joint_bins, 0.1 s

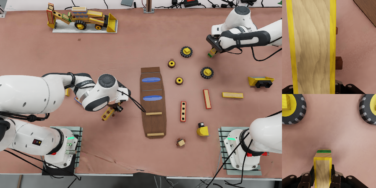R joints -16 30 24 -117 -22 143 -104, 592 -444 51, 1 -1 -100, 80 60 0, 32. L joints -15 -2 -43 -157 -5 149 -14, 190 217 72, -8 8 -99, -63 -77 -1, 32. Camera -49 27 1057, 31 3 -95, 0 -100 -3

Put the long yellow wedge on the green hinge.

128 128 128 128 128 128 128 0 130 129 129 129 127 128 118 0
